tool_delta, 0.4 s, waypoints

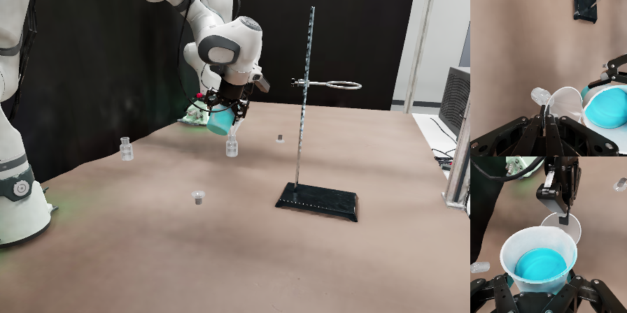R -47 267 1061, -26 87 42, 93 34 -12, 84. L 5 298 1161, -20 86 -46, -41 -51 -76, 3. Camera 430, 0 36 93, 100 0 0

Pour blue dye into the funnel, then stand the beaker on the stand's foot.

R442469489489535482460 L496512477499499500497
